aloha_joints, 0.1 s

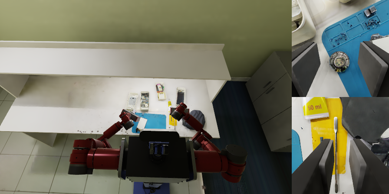R joints 142 -103 41 68 22 -104 -126, 450 -206 72, 21 -1 -98, -5 -100 0, 17. L joints -100 -95 143 -100 6 85 -24, 454 172 32, 41 -24 -88, -50 -87 0, 44. Camera -160 43 1329, 53 2 -85, 3 -100 -1
[-1.753, -1.651, 2.499, -1.752, 0.098, 1.478, -0.418, 0.57, 2.475, -1.793, 0.719, 1.189, 0.382, -1.812, -2.193, 0.22]

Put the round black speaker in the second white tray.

[-1.750, -1.650, 2.499, -1.745, 0.100, 1.468, -0.417, 0.56, 2.475, -1.793, 0.719, 1.189, 0.382, -1.812, -2.193, 0.19]
